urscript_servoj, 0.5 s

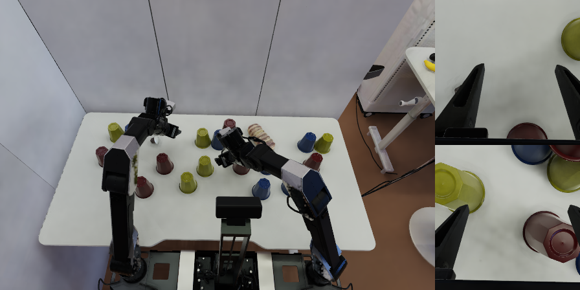R joints 46 121 -101 30 -11 10, 376 1 107, 55 28 -78, 50 -86 4, 97. L joints -9 121 -102 31 -7 11, 491 229 104, 56 -23 -79, -39 -92 0, 72. Camera -149 50 962, 55 -1 -83, 1 -100 2
servoj([0.7942, 2.1167, -1.7600, 0.5320, -0.1922, 0.1789]) # right
rq_move(2) # right
servoj([-0.1657, 2.1131, -1.7789, 0.5487, -0.1272, 0.1895]) # left
rq_move(67) # left

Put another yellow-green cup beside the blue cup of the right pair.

servoj([0.8937, 2.3160, -2.1466, 0.7519, -0.2045, 0.2436]) # right
rq_move(0) # right
servoj([-0.0248, 2.1674, -1.7786, 0.6046, -0.1758, 0.2939]) # left
